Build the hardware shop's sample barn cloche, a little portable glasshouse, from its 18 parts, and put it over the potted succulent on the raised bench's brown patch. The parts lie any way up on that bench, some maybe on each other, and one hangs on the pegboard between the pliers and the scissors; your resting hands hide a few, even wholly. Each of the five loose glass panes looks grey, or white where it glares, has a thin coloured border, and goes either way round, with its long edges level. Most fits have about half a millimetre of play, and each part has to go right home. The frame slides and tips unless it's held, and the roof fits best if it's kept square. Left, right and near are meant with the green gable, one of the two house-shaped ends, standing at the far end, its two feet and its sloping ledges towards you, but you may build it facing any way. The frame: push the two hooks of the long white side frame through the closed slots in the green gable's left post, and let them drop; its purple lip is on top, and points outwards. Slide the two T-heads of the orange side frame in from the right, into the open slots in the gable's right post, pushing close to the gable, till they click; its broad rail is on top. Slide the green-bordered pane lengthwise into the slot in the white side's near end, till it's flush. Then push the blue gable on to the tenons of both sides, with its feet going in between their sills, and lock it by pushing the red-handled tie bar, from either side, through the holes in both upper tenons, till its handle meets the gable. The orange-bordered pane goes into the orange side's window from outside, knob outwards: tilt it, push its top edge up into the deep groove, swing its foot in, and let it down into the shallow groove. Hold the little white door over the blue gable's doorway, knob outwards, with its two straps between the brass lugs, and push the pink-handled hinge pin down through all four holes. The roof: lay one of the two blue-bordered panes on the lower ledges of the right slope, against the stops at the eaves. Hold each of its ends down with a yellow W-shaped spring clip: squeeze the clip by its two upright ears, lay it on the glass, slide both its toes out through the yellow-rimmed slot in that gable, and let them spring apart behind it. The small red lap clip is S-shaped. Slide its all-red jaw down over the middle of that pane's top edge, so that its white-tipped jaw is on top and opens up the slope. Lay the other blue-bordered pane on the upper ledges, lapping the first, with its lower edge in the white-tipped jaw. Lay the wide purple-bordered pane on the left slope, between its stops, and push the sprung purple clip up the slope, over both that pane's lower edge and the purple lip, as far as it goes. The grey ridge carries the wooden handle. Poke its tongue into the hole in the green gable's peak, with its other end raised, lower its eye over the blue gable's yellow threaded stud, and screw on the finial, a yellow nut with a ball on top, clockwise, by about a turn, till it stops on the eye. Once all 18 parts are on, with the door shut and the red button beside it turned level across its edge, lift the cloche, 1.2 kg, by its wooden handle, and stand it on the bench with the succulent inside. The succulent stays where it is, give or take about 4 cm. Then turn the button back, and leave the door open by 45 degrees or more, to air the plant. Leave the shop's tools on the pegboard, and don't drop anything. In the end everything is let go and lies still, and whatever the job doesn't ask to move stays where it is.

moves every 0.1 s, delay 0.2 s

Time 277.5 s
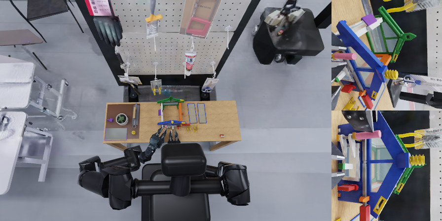C572 R513815314494526596600502505019e589763242 L497802315546534582588500452017e402741243

R503491499492500500510 L488486498
R504487501489500500510 L484482499
R506481505486500501507e520493500 L482482501
R507480506484500501500e518493501 L482483502
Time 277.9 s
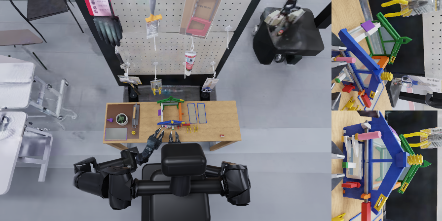C572 R514812312495539592600501506027e594761243 L492797313546534582588500452017e397736242

R508481506484501501500 L483489502
R508483506484501500500 L484493502
R507484508484500500500 L490497501
R507486509484500501500 L496499501
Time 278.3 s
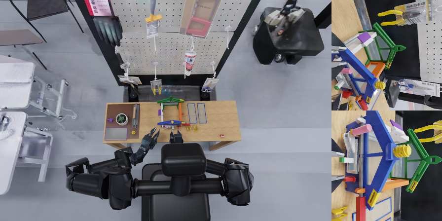C572 R517807313495562578600501505029e600759245 L485792313546534582587500451017e393730241

R508487509484501500500e498500508
R509489509485501500500e494502507
R508491508484501501500
R509493508484501499500
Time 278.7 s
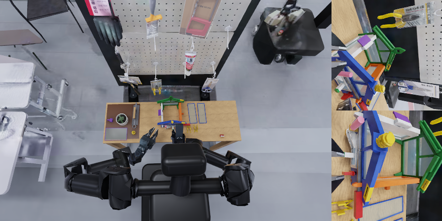C572 R519804314496580560600501506029e600758251 L484792313546534582587500452017e392729240

R508495510485501499500
R507498508484501500500
R508500508485501500500
R508502508486501499500
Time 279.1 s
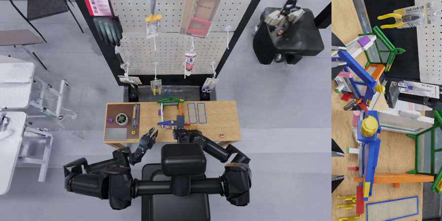C572 R522803315497593537600501506029e599755260 L484792313546534582588500452017e392728240

R508503507490500498500e512477535
R506503507494499498500
R503507503495500499500
R503508503496500499500
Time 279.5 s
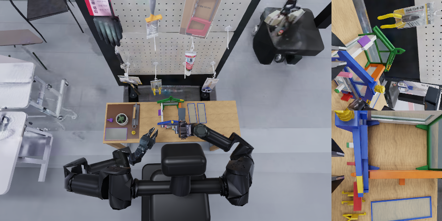C572 R524804316498598521600501505029e601749271 L484792313546534582588500452017e392728240

R501508502e505489512
R500507503e507488513
R503507503
R502508501
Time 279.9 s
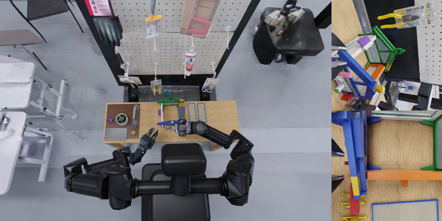C572 R524807318498598517600501505029e601747274 L484792313546534582588500452017e392728240

R502507502
R501505501e504492508
R500503500e504492508
R502500501
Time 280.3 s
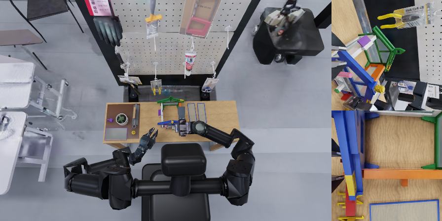C572 R524810318498599517600501505029e601746276 L484792313546534582588500452017e392728240

hold
hold
hold
R501502501
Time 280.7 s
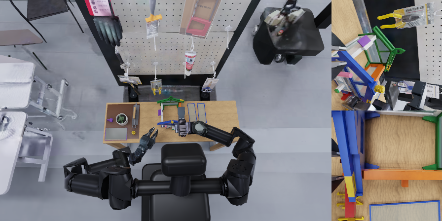C572 R524810318499598517600500505029e602745277 L484792313546534582588500452017e392728240

R501505501
R503506502500501501500
R504505501e505493505
R506504501e506491506
R507501501
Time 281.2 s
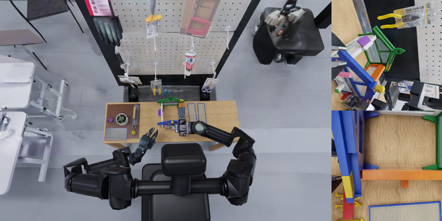C572 R525812318498599517600502504029e603744278 L484792313546534582588500452017e392728240

R507502500
R507503500
R505503500
R504504500e503494505
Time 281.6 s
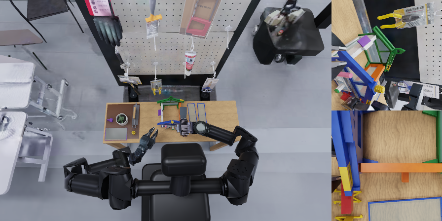C572 R527813319498598517600502504029e605742279 L484792313546534582588500452017e392728240

R500504499e500494507
R498503500
R497502500
hold
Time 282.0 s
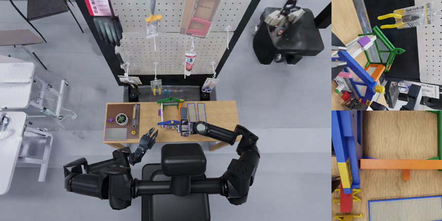C572 R527814318498598517600501504029e605740280 L484792313546534582588500452017e392728240

hold
hold
R500488498
R500476496
R501463498500499500540
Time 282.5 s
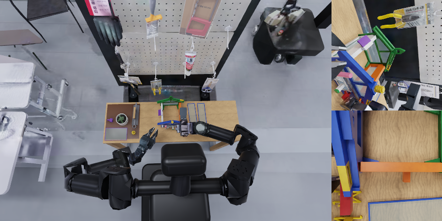C572 R527813318499599517600501504029e606740280 L484792313546534582588500452017e392728240

R503456499500499500540
R504456504500500501528e512477512
R506460506499500501509e512474514
R515467513499499499500
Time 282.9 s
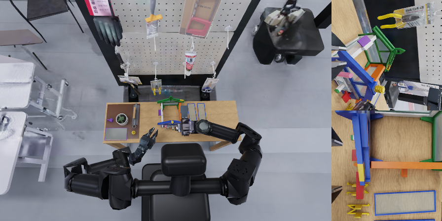C572 R528797316498599515600501504068e609735282 L484792313546534582588500452017e392728240

R519474518497498500500
R523483526497499500500e511470512
R525491531497500499500e508469513
R527495529496500498500
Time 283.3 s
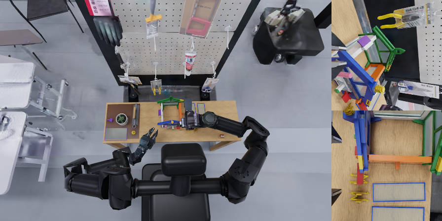C572 R535786324498600509600502507069e613724288 L484792313546534582588500452017e392728240

R523502528496500499500
R521508529497500499500
R518510527497500499500e493486513
R515516523497500500500e491488513
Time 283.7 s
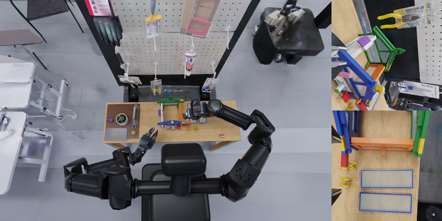C572 R543787335499600504600500508069e613718292 L484792313546534582588500452017e392728240

R515523522
R512521515498500499500
R507524509
R504531509
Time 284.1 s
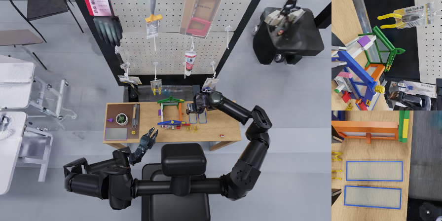C572 R548795343499600501600501509069e608716295 L484792313546534582588500452017e392728240

R504533505
R504528503499500499500
R503522502
R501518502
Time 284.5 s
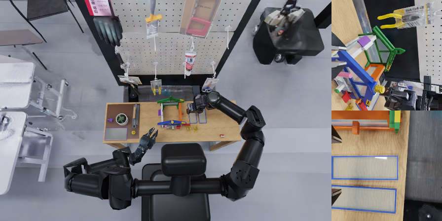C572 R549807346499600501600501509069e603719297 L484792313546534582588500452017e392728240

R501515501
R501509500
R501507499
R500508499
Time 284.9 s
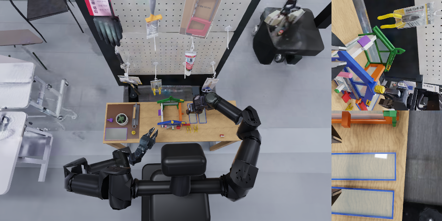C572 R550812347499600500600501508069e600721298 L484792313546534582588500452017e392728240

R500509499
R500508499
R501508499
R501508499
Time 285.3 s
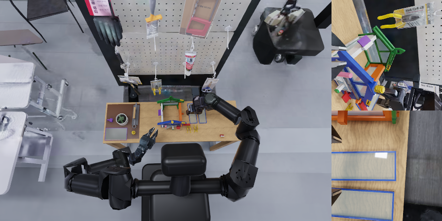C572 R550815348499600500600501508069e599722298 L484792313546534582588500452017e392728240

R500505499
R500502498
hold
hold
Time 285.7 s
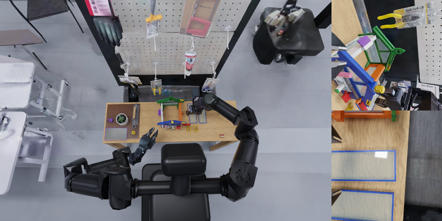C572 R550817347499600500600501508069e598723298 L484792313546534582588500452017e392728240

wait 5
R500506500
R500511500
R499510499499499500500
R499508499
R500508500
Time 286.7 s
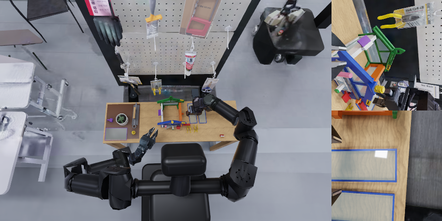C572 R550820347499600500600501509069e597724298 L484792313546534582588500452017e392728240

R500507500
R500507499
R500507499
R500508499
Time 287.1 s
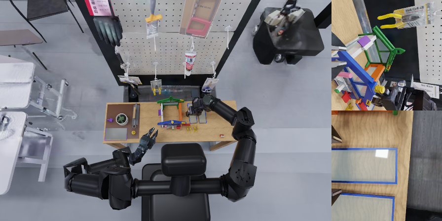C572 R550823347499600500600501510069e595725298 L484792313546534582588500452017e392728240

R499504500
hold
R500500500500500500460
R500500500500500500460
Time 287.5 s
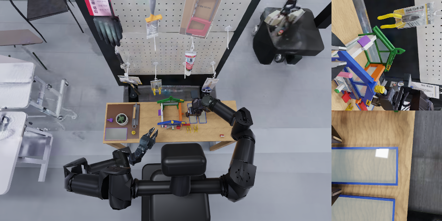C572 R550825347500600500600500510063e594725298 L484792313546534582588500452017e392728240

R500500500500500500460
R500500500500500500460
R500500500500500500460
R500500500500500500460
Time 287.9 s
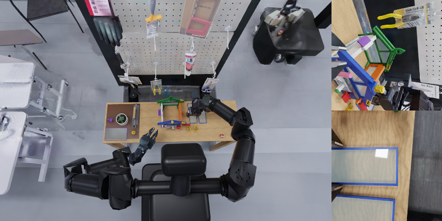C572 R550825347500600500600500510056e594725298 L484792313546534582588500452017e392728240

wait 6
R500488500
R500475500
R497459503
R495449503500500503490
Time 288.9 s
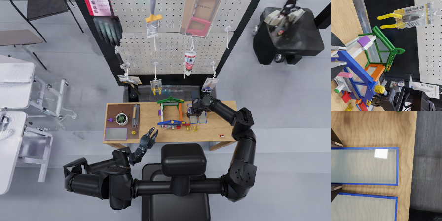C572 R551821346501600499600499510056e597723298 L484792313546534582588500452017e392728240

R494445503500500504490
R496445504501500503490
R493455502501500505490e513491496
R491464501500500507490e509495496
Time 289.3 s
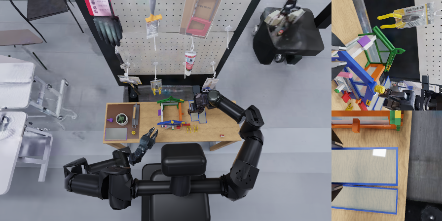C572 R549800346498600498600502509056e604718297 L484792313546534582588500452017e392728240

R486477498498500511490
R483484499498500513490
R481490499497501515490
R479494497497501517490
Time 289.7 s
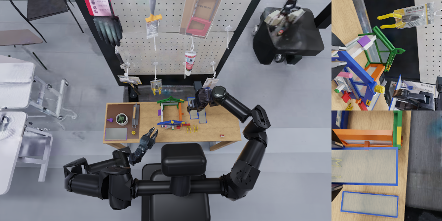C572 R544789345484599495598517509056e607716296 L484792313546534582588500452017e392728240

R480499497497501517490
R481504497497501516490
R485506498497501512490
R488505498498500509490
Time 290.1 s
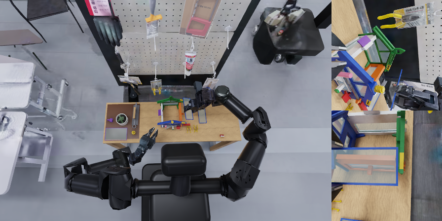C572 R535789343460591490591541507056e607718295 L484792313546534582588500452017e392728240

R491505500499500506490
R493507500499501505490
R495504501499501503490
R497504501
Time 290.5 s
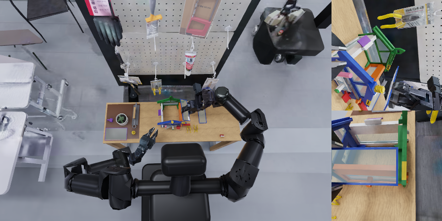C572 R531792342451586488587550505056e606721295 L484792313546534582588500452017e392728240

R495504501
R495505500
R495505500
R495506501
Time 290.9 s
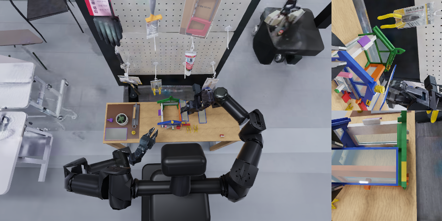C572 R530794342451586487586550504056e604722295 L484792313546534582588500452017e392728240

R496505501
R498503500
hold
hold
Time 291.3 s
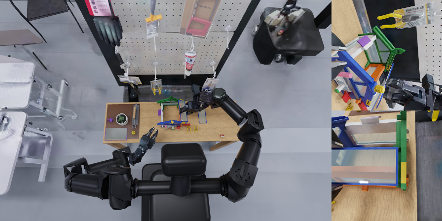C572 R529796342451586487586550504056e603723295 L484792313546534582588500452017e392728240

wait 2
R497502501
R496505501500500501490
R495507500
R496508500
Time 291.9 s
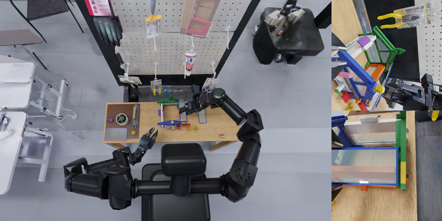C572 R528797342450586487586551504056e602723296 L484792313546534582588500452017e392728240

R497504500
R499502502
R499503503501501501490
R498502502502501501490
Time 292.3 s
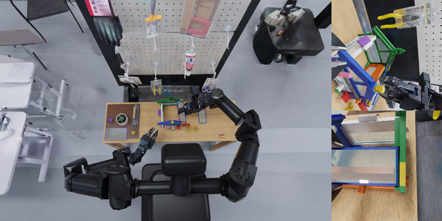C572 R527799342450586487586551504056e601724296 L484792313546534582588500452017e392728240

R498502500502501500490
R498502500503501500490
R498502499503501500490
R498502499502501501490
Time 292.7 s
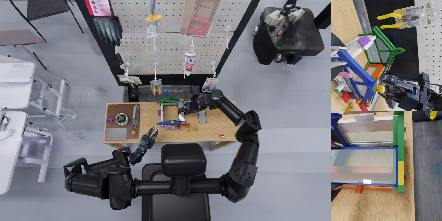C572 R526800343449586492586551505056e602725295 L484792313546534582588500452017e392728240

R498502499502501501490
R498502499502502500490
R498502499502502500490
R499501499
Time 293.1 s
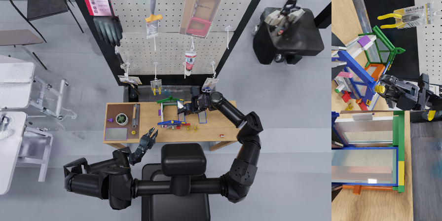C572 R525801343449586495586552504056e603726293 L484792313546534582588500452017e392728240

hold
hold
hold
R501502499500499499490
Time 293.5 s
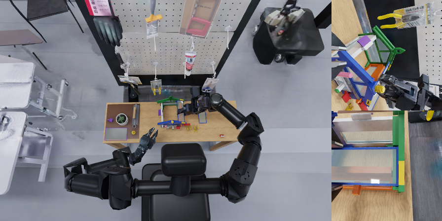C572 R525801343448586496585552504056e604727292 L484792313546534582588500452017e392728240

R503503500
R503502501
R502502500
R502502500
R502502500
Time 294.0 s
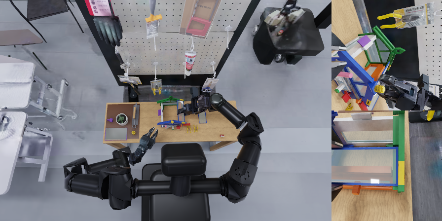C572 R525801343448586496585552505056e604727292 L484792313546534582588500452017e392728240

R502502500
R502502500
R502502500
R502502500
R502501500
R502501500
R501501500
R501501500
R502501500
R501501500
R500500500
R500500500500500500523
R500500500500500500523
R500499500500500500519
R499498501500500501505
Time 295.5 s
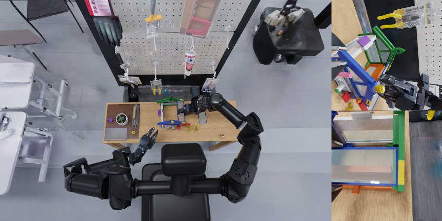C572 R526802343449586496586551505073e604727293 L484792313546534582588500452017e392728240

R499498501
hold
R499498500
R499498500
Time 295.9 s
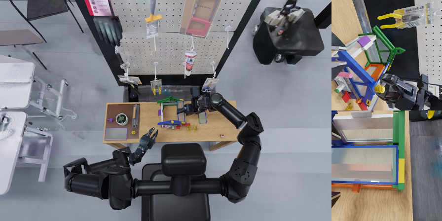C572 R526802343449586496586551505077e604727293 L484792313546534582588500452017e392728240

R499498500
R499498501
R499498501
R499498501
R498498500
R498498500
R499498501
hold
hold
R499498500
R499498500
R499499501
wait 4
R505489500
R510480500
R512479501
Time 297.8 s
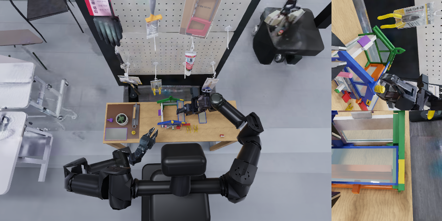C572 R526800343449586495586551505077e605726292 L484792313546534582588500452017e392728240

R509483500501500499500
R506487496502500497500
R504488494502501496500
R504491489503501495460
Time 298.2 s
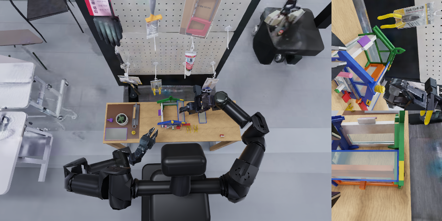C572 R531793343451587497587549505077e610723291 L484792313546534582588500452017e392728240

R505494485504501493460
R507496478505502489472
R508496473506503487491
R508498469507502486500
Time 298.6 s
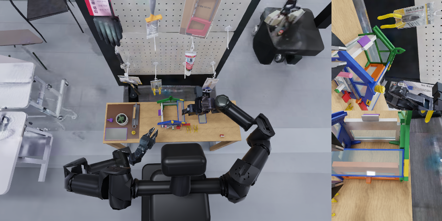C572 R534790338462592505592538505039e616722286 L484792313546534582588500452017e392728240

R508501469507501485500
R507505469506501486500
R507509470506502486500e503512486
R506516474505502489500e500513488
